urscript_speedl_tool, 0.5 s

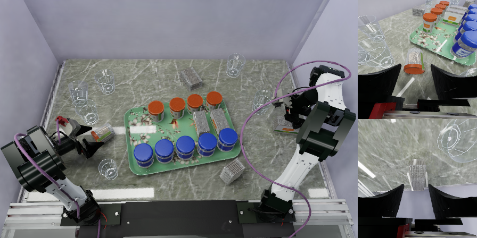R 470 867 526, -27 96 2, 12 1 99, 72. L -311 896 460, 74 18 65, 66 -3 -75, 86. Camera 962, 2 86 51, 100 -2 0

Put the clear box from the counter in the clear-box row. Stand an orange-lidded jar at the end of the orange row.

speedl(in_tool([-0.011, -0.008, 0.050, 0.04, 0.01, 0.00]), a=5) # right
rq_move(44) # right
speedl(in_tool([-0.038, 0.003, 0.007, 0.01, -0.01, -0.01]), a=5) # left
rq_move(0) # left
